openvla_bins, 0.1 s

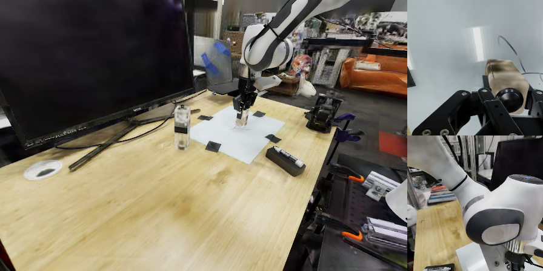R 168 -91 873, -6 85 52, -74 31 -60, 38. Camera 416, 5 -85 -52

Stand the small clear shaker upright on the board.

128 128 128 128 128 128 21
